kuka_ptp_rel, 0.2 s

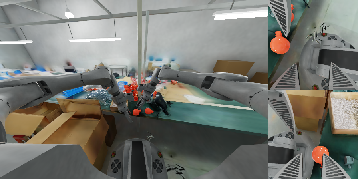R joints -5 -36 -81 -84 24 -38 69, 305 -15 113, -3 44 -90, 100 7 0, 45. L joints 8 53 78 -122 -49 72 -37, 198 60 92, 7 -34 -94, -98 -20 0, 76. Base. Camera -241 23 565, 89 0 -45, 0 -100 0

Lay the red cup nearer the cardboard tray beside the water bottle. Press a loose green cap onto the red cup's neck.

R: GRIP(45.3)
L: GRIP(77.5)
SET_base({forward 9.1, left -3.5, turn_left 0.35})
